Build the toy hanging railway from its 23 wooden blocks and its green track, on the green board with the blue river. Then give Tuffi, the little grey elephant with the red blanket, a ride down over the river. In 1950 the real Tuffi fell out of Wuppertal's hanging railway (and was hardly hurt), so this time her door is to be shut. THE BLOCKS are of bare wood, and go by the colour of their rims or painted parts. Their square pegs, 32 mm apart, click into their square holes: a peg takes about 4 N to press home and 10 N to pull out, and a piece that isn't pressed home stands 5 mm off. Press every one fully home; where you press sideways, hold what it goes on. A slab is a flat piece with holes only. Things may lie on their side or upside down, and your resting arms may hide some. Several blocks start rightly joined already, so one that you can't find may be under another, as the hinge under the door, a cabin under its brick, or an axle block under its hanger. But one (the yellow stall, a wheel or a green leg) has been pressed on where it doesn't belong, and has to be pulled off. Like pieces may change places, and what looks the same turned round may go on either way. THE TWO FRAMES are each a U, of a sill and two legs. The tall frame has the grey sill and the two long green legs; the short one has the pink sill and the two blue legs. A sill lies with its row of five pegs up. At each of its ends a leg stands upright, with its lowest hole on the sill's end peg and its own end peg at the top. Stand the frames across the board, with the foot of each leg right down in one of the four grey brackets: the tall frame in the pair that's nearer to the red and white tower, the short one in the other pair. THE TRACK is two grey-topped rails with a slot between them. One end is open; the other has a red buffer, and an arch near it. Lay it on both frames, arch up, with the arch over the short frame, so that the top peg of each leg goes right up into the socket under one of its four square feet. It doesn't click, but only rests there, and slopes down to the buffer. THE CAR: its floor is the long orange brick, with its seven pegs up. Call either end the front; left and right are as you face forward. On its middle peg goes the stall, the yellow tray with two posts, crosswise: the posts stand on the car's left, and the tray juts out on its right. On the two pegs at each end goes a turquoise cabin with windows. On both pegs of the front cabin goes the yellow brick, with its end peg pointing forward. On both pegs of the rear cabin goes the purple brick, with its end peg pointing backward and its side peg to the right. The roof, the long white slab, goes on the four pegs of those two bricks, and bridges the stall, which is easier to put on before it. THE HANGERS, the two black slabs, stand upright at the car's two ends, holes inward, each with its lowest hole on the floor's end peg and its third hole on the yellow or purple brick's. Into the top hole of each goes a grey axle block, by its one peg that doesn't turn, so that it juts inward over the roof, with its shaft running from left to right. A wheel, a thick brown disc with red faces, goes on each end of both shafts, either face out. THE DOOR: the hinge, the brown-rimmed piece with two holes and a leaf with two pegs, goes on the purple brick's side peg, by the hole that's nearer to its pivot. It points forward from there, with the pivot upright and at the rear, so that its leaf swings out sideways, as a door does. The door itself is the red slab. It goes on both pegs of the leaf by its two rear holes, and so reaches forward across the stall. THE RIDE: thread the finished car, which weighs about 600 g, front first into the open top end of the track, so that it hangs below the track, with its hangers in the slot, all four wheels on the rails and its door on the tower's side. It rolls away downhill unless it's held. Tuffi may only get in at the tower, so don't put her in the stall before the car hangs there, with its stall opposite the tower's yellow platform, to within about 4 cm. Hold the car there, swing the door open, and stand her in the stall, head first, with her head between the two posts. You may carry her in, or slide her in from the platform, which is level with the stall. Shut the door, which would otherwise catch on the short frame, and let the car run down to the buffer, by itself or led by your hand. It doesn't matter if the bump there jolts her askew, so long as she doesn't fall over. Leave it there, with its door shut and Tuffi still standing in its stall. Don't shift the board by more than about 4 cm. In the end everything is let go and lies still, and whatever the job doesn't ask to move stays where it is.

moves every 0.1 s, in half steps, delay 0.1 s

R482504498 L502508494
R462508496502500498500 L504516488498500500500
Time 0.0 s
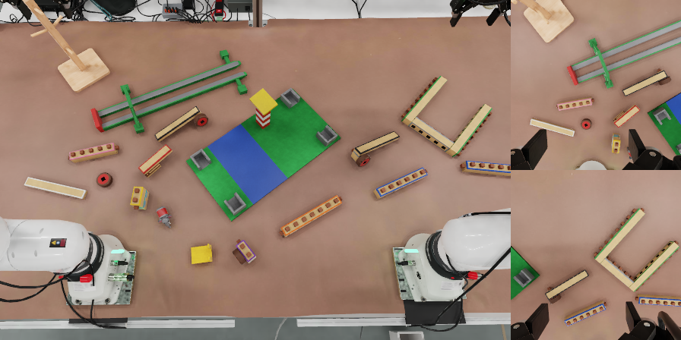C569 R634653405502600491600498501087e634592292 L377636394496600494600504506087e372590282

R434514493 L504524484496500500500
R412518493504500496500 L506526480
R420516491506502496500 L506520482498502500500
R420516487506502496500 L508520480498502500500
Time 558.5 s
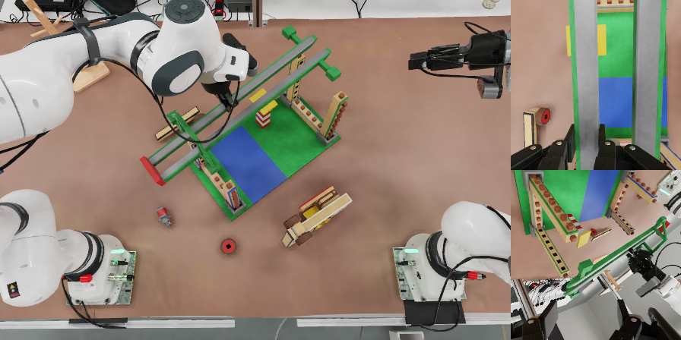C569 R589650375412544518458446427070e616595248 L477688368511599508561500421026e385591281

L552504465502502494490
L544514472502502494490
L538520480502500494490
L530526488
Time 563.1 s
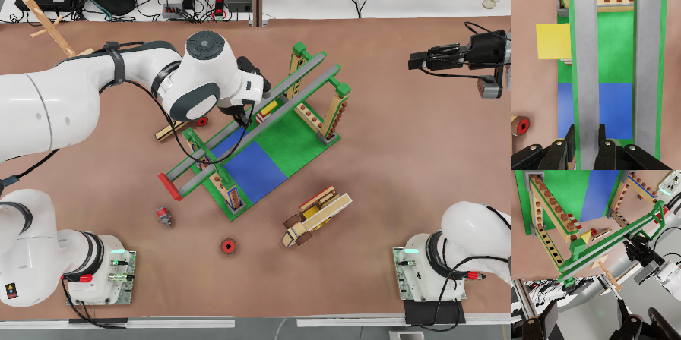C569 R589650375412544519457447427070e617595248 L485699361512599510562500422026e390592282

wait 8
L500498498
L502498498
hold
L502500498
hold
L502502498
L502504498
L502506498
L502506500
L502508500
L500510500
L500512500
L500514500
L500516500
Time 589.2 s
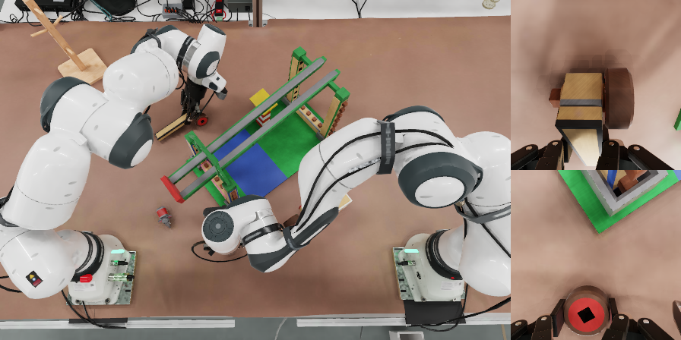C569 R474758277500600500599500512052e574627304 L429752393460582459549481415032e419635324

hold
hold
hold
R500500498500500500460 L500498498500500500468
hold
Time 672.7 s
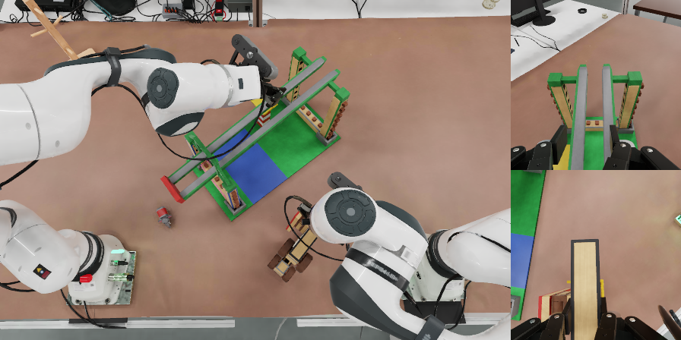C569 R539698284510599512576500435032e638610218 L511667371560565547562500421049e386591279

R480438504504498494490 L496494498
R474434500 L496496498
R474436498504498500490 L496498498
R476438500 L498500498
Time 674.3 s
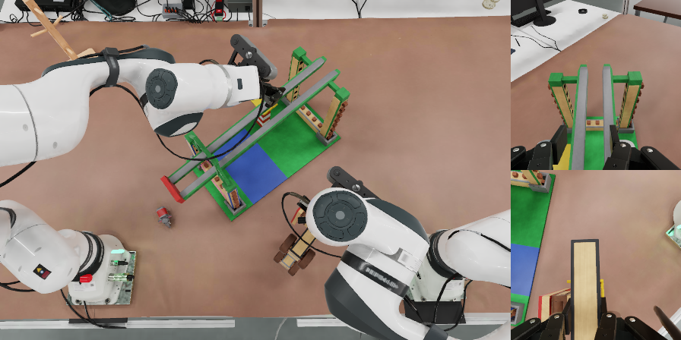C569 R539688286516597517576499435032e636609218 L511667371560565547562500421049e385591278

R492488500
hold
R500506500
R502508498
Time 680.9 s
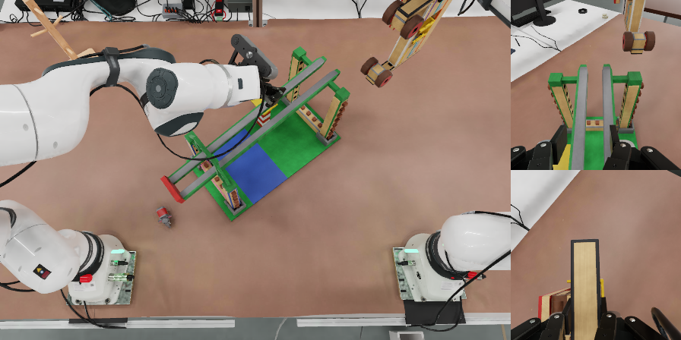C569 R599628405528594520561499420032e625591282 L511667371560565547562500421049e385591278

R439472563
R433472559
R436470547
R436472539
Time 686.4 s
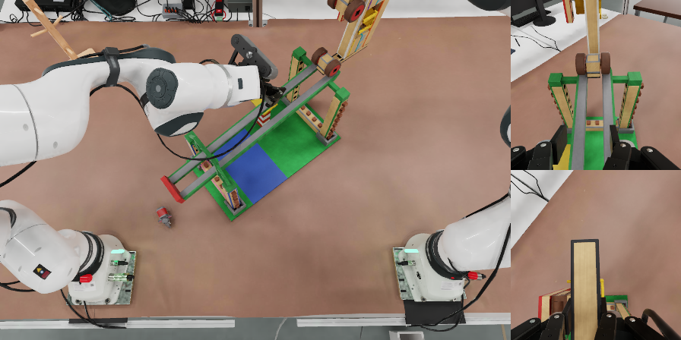C569 R570632418517598513562499422032e618603314 L511667371560565547562500421049e385591278

R518544506482502524490
R522550510480502528490
R522554512478502530490
R520558514478502530490
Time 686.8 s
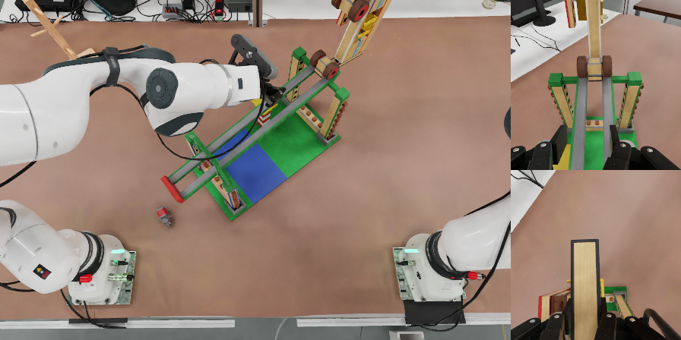C569 R573636420508600506562499422032e622603315 L511667371560565547562500421049e385591278

R518560514476502530490
R516562514476502530490
R514564512476502532490
R512564512476502532490
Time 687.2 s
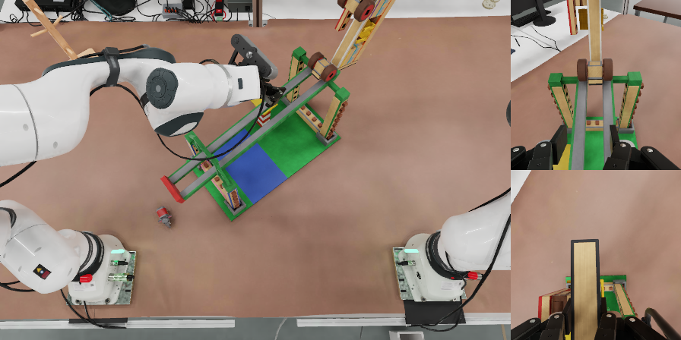C569 R577643422496600496562499422032e626605319 L511667371560565547562500421049e385591278

R512564512476502532490
R510564510476502532490
R508562508476502532490
R506560508476502532490
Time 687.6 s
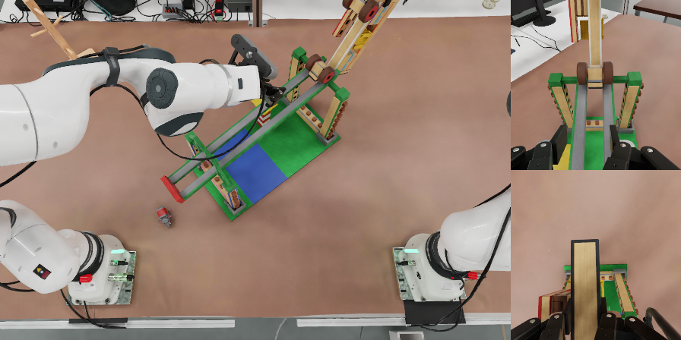C569 R580651424483597486563500422032e630608323 L511667371560565547562500421049e385591278

R504558506474502532490
R502556504474502534490
R500554502474502534490
R498552500472502534490
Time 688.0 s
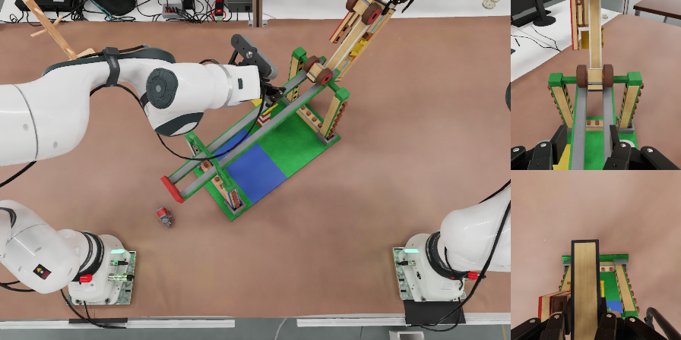C569 R581659426471593477563500422032e634613328 L511667371560565547562500421049e385591278

R496548498472504534490
R494546496472504534490
R490546494472502536490
R488544492472502536490
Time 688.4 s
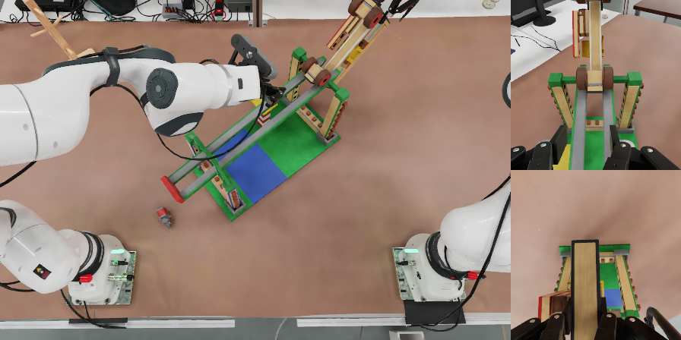C569 R583668427460586468563500422032e638618333 L511667371560565547562500421049e385591278

R484542490472502536490
R482540486470502538490
R478538484470504538490
R474538480470504538490
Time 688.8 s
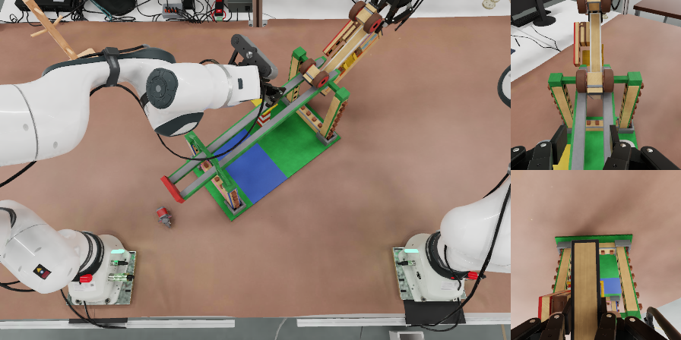C569 R582677427451577460563500422032e641624338 L511667371560565547562500421049e385591278

R470536478470504538490
R468534474470504540490
R462532470470504540490
R460532468468504540490
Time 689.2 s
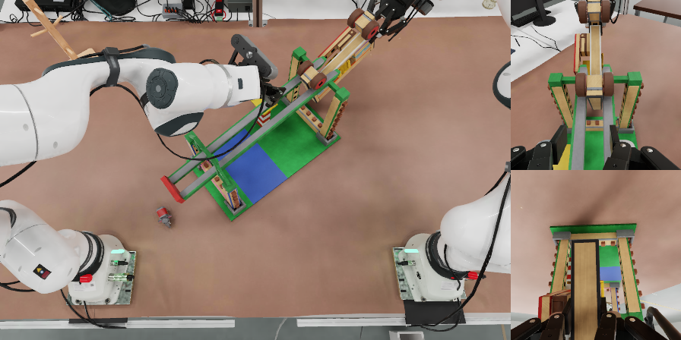C569 R580686426442566452563500422032e644631342 L511667371560565547562500421049e385591278

R458532464468504540490
R454532462468504540490
R454526462470504538490
R458520464472504534490
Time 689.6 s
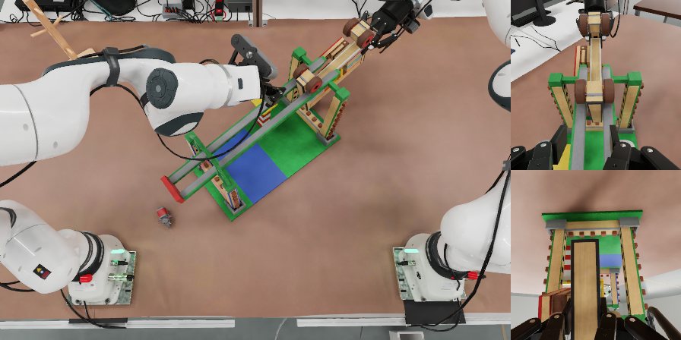C569 R576694422434552446563500423032e646637345 L511667371560565547562500421049e385591278

R464508470476504530490
R468502472478504526490
R470496474480506524490
R474492476482506522490
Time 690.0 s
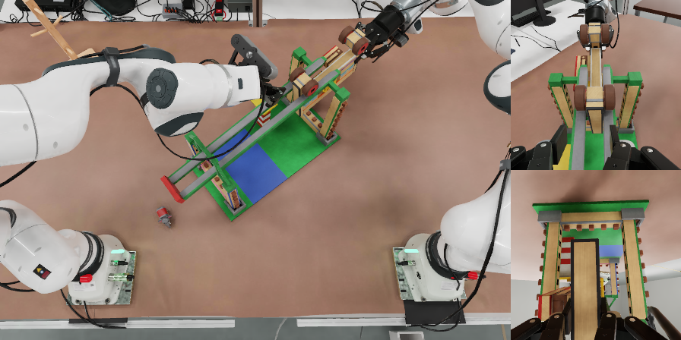C569 R573700420430542442564500423032e647642347 L511667371560565547562500421049e385591278

R478486480484506520490
R480486482484506520490
R478486482484506520490
R478486482484506518490
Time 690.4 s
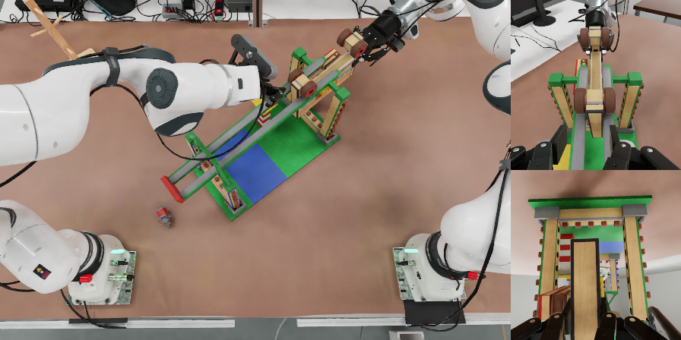C569 R571702418429538441564500423032e648643347 L511667371560565547562500421049e385591278

R478488482484506520490
R478490480484506520490
R480486482484506518490
R482484484486506516490
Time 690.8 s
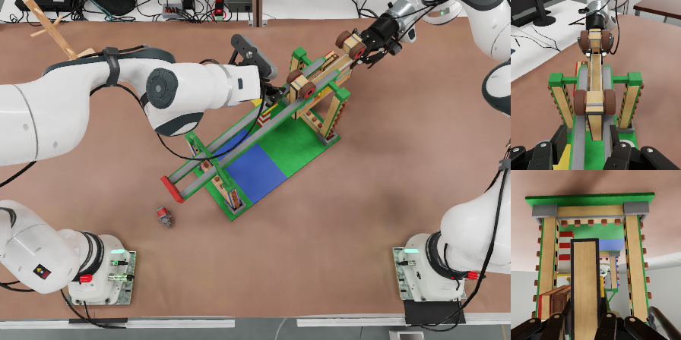C569 R570703417428535440564500423032e648644347 L511667371560565547562500421049e385591278

R484480486486506514490
R486478488488506514490
R486476488488506514490
R486478488488506514490
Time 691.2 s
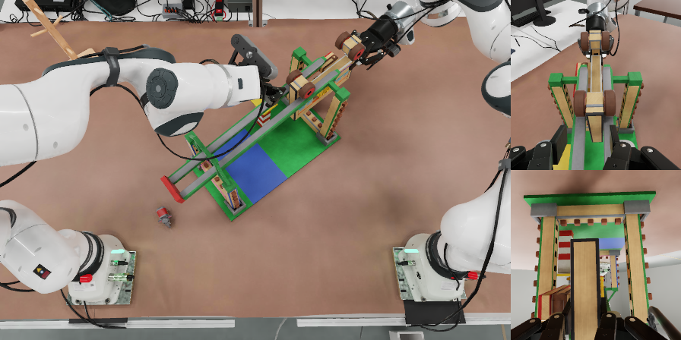C569 R570703417427534440564500423032e648645347 L511667371560565547562500421049e385591278

R490480490488504512490
R494486494492504508490
R496492498494502504490
R496496500
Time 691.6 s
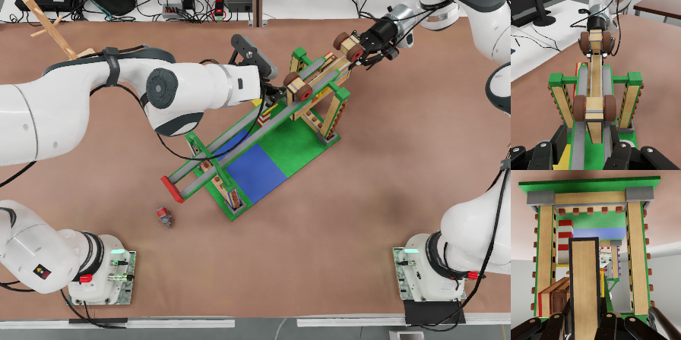C569 R568701415425527440562501422032e650645347 L511667371560565547562500421049e385591278

hold
hold
hold
hold
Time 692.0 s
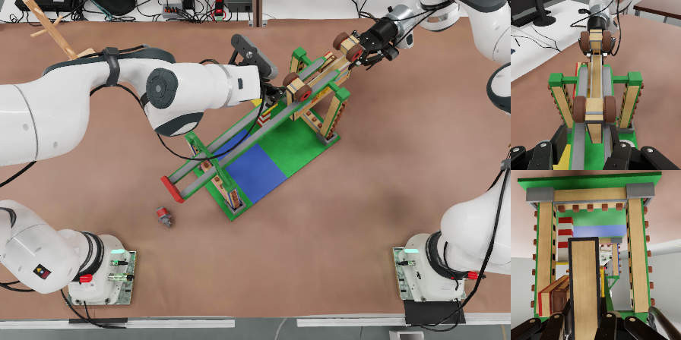C569 R568701415424526440562501422032e650645347 L511667371560565547562500421049e385591278

hold
hold
hold
hold
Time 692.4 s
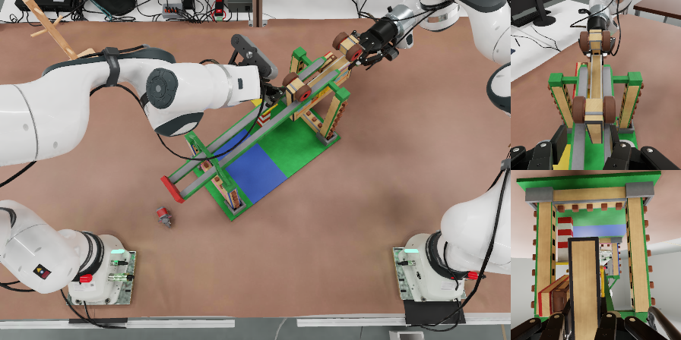C569 R568701415424526440562500421032e650645347 L511667371560565547562500421049e385591278

R500502504
R502502504
R502502504
R504502504
R504502504
R504502504
hold
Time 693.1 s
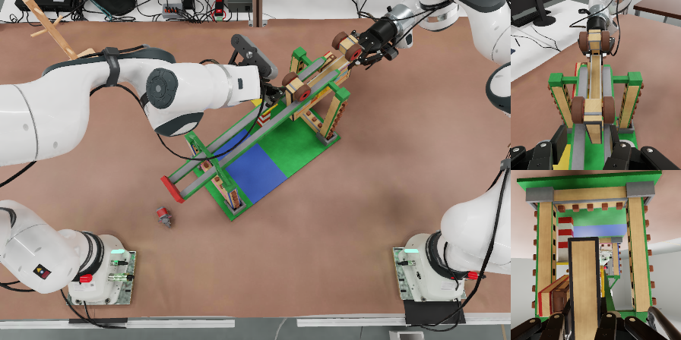C569 R568700415424526440562500421032e650645347 L511667371560565547562500421049e385591278

hold
hold
hold
hold
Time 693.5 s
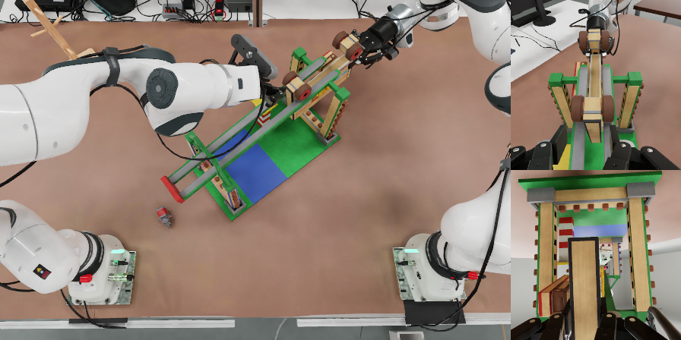C569 R568700416424526440562500421032e650646347 L511667371560565547562500421049e385591278

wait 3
R496502492 L498498516500502498500
R490502488 L498498530498504496500
R482504482 L498496546498508496500
R484504482 L500502542498508498500
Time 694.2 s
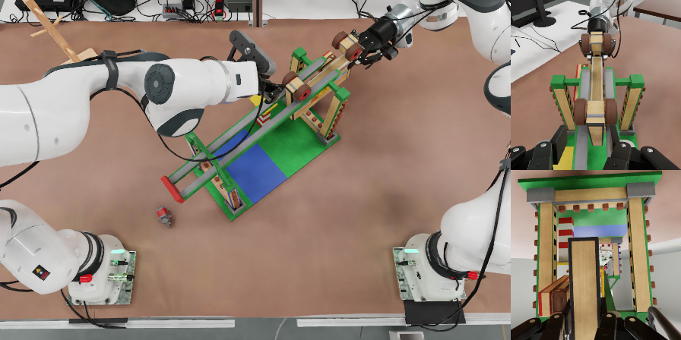C569 R567701416424526440562499422032e649646347 L510666374561564547562498421049e386591279

R478506476 L504500548498510498500
R482504480 L510496540498508496500
R478504474 L509498550498512496500
R482500478 L514500538496512496500
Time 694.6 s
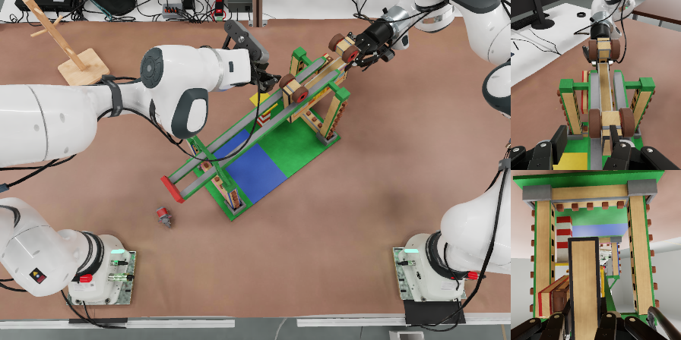C569 R565702414425525439563499422032e649646348 L508666381563563545559497419049e388592280

R476500472 L513500552496516496500
R478498474506502498490 L516498546496516496500
R470500468506502500490 L509506560494522494505
R464502464506502500490 L505514568494526492505
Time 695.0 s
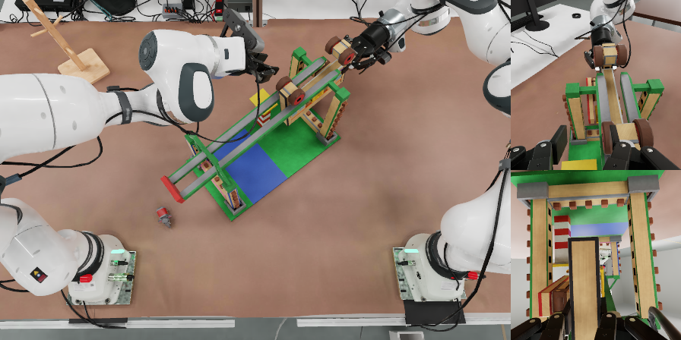C569 R562702412425525438563498422032e648644347 L507667389566563540555496416049e390593284

R458504458506504500490 L503528564494532492510
R456504454506504500490 L501536558496534492506
R454504452506504500490 L504544540496536490511
R456504452506504500490 L504548526496536490506
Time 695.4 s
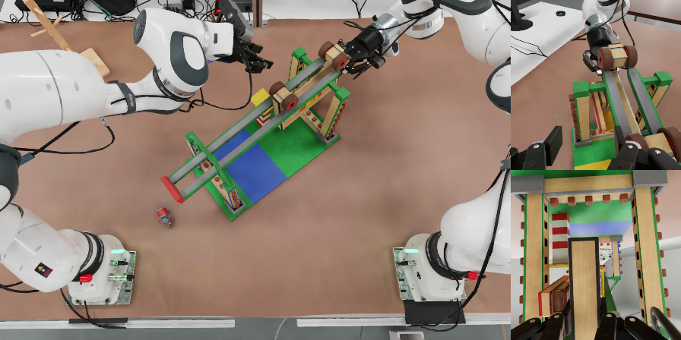C569 R557704408425524438563498423032e647641346 L504673398572563529542493410060e392595292

R456504454506504500490 L504550510498536490510
R456508452506504498490 L504550502500536490505
R457512450 L502550494502536488510
R455514450 L500550488502536486506
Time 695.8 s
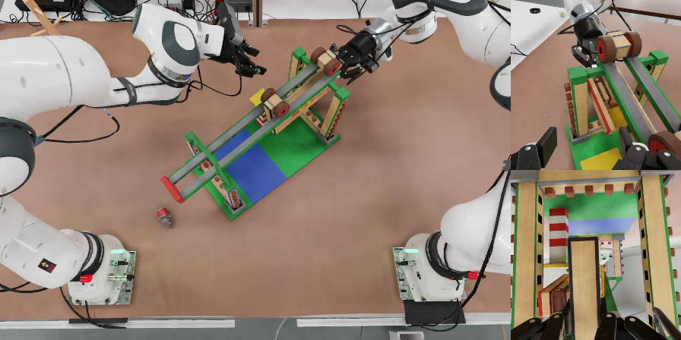C569 R551704404425524439563499422032e646638345 L501683401577562516526492404070e392598299

R457514450 L500550484502536484511
R457514450504502500490 L500548482502534484506
R458518452 L500546482504534482511
R458518454 L502542482506534482505
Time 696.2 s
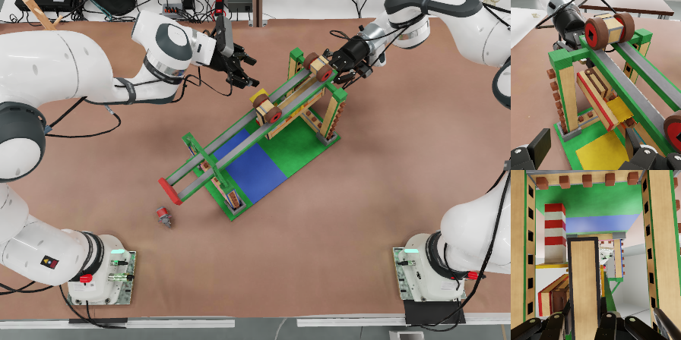C569 R545705399425524438563498423032e645635344 L498695399581559501507493401081e392602306

R464514460506504500490 L502538480506534478505
R472510466506504498490 L504534482506532476500
R482510472506504498490 L506528482508530474500
R486508476508504498490 L508522484510530472500
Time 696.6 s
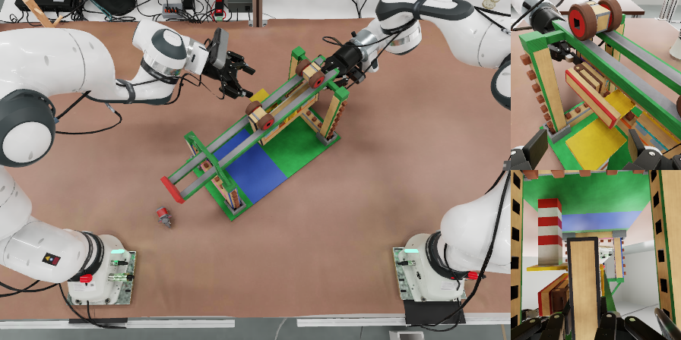C569 R540706395425523438564498423032e644634344 L496703396583555490492495400086e391605312

R488508478508504498490 L512514486512528472500
R486508478508504498490 L514506488512526470500
R488508480508504498490 L520498490512522470500
R492508482508504498490 L526492492512518468500
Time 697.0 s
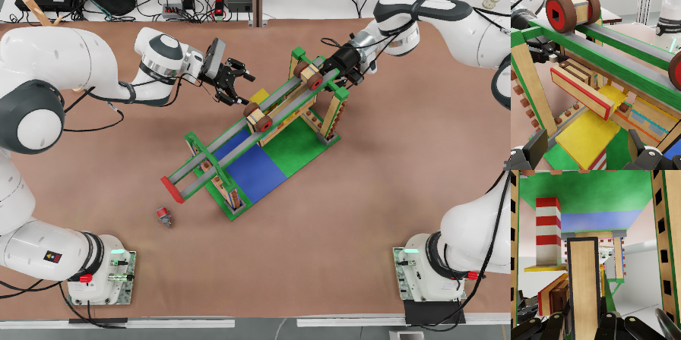C569 R539706394425523438564498423032e643634343 L495709393586547481477503403086e391609318

R494506484508504498490 L534488492510514472500
R496506484506504498490 L538486492508510476500
R496506484506504498490 L536482492506508480500
R500506486 L536480494504504484500
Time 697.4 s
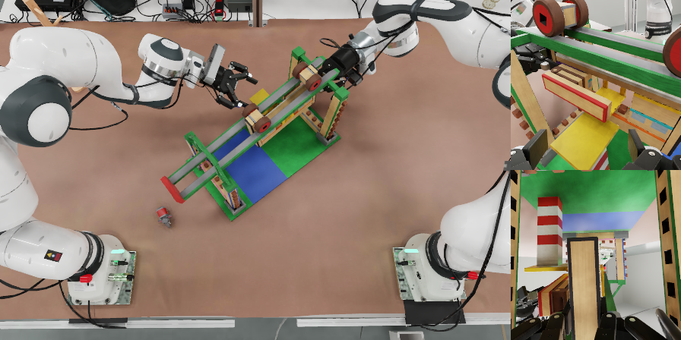C569 R538707394425524439563500422032e643632343 L497711392588541477471510405086e391612322

R502506486 L534478494502502486500
R504504490 L532480494500502488500e494510512
R504504494 L534482494500502488500e496510512
R504502496 L528484498500500490500
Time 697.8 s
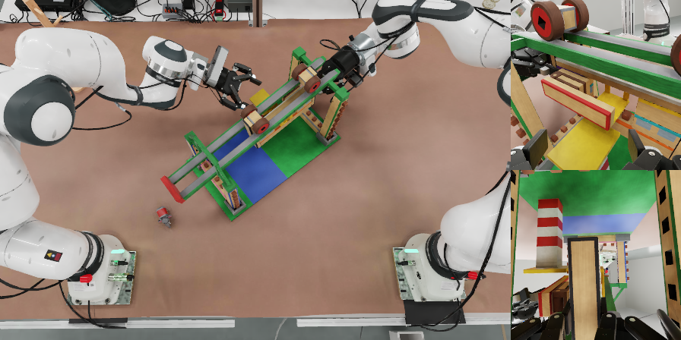C569 R538707392424526441562500421032e643629341 L500711391589539476470511405086e391614323

R504502498 L522486502502500492500
R502502498 L516484502502500492500
R502502496 L514482502502500492500
R502502496 L514482502502500492500
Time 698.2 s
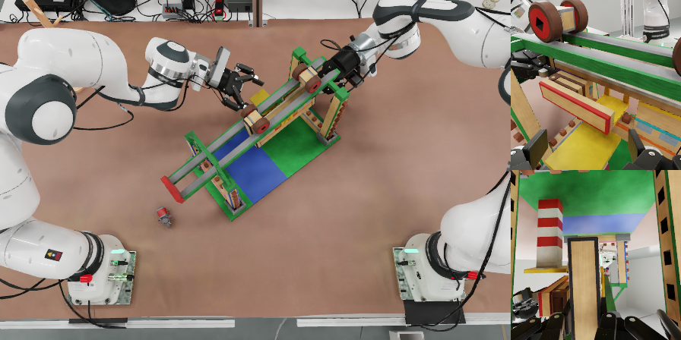C569 R538707392424526441561500421032e643629341 L501712391589538476470512405086e391615324

R502502496 L514482500500500492500
R502502496 L512484500500498494500
R502502496 L508490500
R502502496 L504494500
